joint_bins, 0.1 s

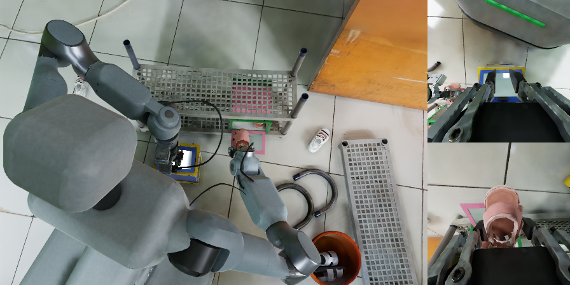R joints -45 46 -33 93 -117 32 -25, 418 -159 91, 44 21 -88, -42 91 0, 61. L joints -11 -59 79 -121 7 22 69, 181 14 277, -22 -9 -97, -35 94 0, 28. Camera 1 -248 1521, 26 13 -96, 46 -89 0

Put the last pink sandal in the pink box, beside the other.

137 133 122 121 134 131 126 52 128 128 128 128 128 128 128 70
